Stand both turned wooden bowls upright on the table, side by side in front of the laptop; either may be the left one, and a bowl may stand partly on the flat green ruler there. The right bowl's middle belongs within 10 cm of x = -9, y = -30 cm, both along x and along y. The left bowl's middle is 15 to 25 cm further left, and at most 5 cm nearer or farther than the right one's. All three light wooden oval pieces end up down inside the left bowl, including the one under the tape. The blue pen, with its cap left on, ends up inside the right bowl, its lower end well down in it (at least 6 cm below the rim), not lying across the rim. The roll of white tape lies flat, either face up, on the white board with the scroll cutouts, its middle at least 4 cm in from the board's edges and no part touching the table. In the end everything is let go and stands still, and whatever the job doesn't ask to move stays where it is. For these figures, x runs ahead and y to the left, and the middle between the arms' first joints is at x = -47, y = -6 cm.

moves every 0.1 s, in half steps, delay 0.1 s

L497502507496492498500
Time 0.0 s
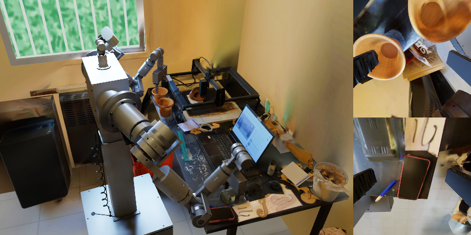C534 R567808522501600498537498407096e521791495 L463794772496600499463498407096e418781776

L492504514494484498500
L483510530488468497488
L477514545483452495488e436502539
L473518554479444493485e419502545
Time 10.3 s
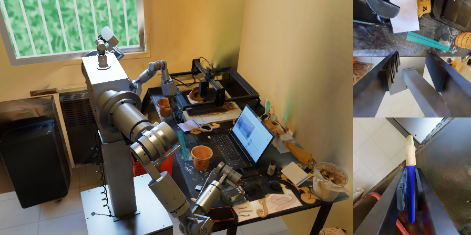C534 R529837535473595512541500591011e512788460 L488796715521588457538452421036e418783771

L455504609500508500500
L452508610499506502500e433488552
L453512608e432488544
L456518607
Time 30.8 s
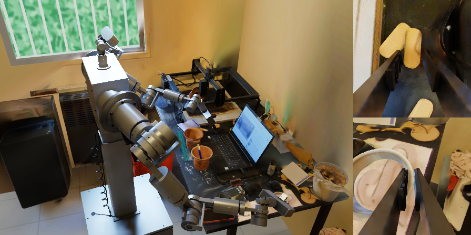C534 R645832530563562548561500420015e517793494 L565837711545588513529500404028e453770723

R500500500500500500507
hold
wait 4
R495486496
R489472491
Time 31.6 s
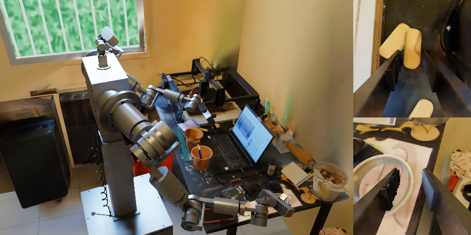C534 R645832529563562548561500420030e516793493 L565837711545588513528500404028e453770723

R475440481500500500507
R466412473500500500507
R465404470498500499519
R465404470498500499517
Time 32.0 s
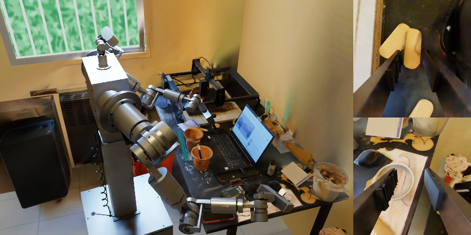C534 R639817525562562548561500421043e514794489 L565837711545588513528500404028e453770723

R475432477501500498510
R486460486501502498506
R494482493
R499494497
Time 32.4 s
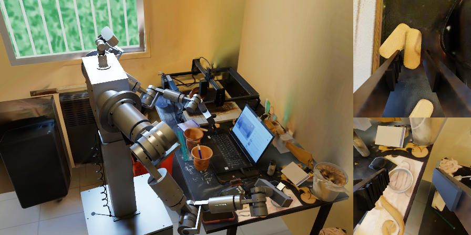C534 R634805521563561548561500420059e514793485 L565837711545588513528500404028e453770723

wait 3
L500502500
L500504500
L502502501
L504500500
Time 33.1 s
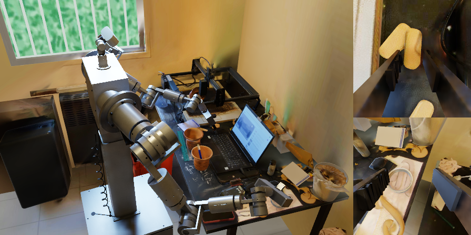C534 R634804521563561548560500420059e514793485 L565837711545588513528500404028e453770723

L504500500
L504500502
L504500502
hold
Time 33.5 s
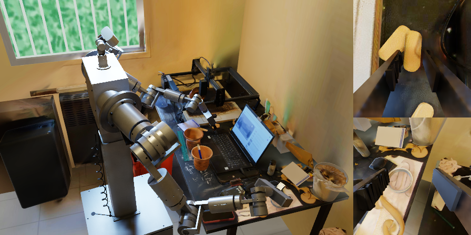C534 R634804521563561548560500420059e514793485 L566837711545588513528500404028e454769723

L500500500500500500495
L500502500500500500495
L500502500500500500493
L500500500499500502493
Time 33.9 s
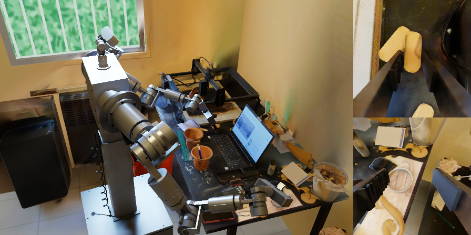C534 R634804521563561548560500420059e514793485 L566837711545588513528500404023e454769723

L500500500499500502493
L500500500500500500495
L500500500500500500495
L500500500500500500507
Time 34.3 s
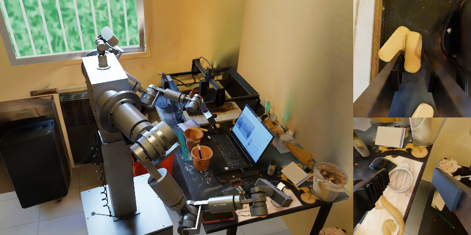C534 R634804521563561548560500420059e514793485 L566837711545588513528500404022e454769723

hold
hold
hold
L494488498
L486474497
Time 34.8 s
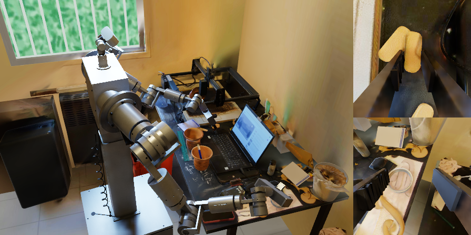C534 R634804521563561548560500420059e514793485 L566837711545588513528500404022e454769723

L470446483
L458424472
L451420445496500509500
L450424423493500517500
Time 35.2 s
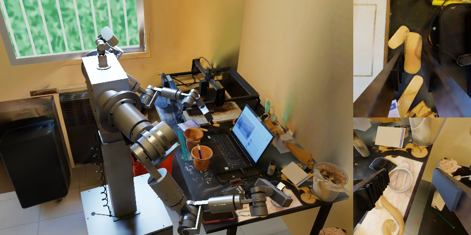C534 R634804521563561548560500420059e514793485 L558824706543589513529500404022e452771724

L453422409493502517500
L452426407493502517500
L449432403493500517500
L445436402494500519500
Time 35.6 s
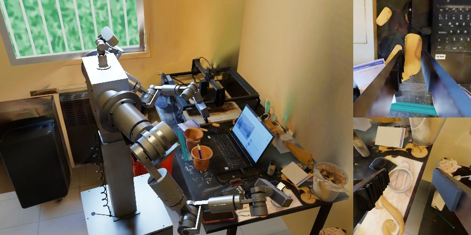C534 R634804521563561548560500420059e514793485 L546808687530595509528500404022e457765714

L440454399494502519500
L431470394492502520500e509468447
L434486404492500518500e504476458
L440496419496500516500
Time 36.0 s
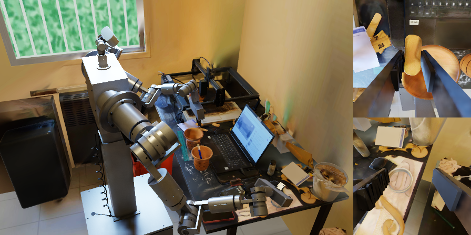C534 R634804521563561548560500420059e514793485 L532800665514599503528499404022e459758702

L457500441497500512500
L475500466498500506500
L489500485e506494507
L497500497e509494515
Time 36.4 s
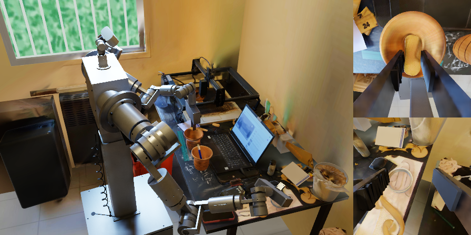C534 R634804521563561548560500420059e514793485 L524800654507600501528499404022e459756695

L503500503
hold
hold
hold
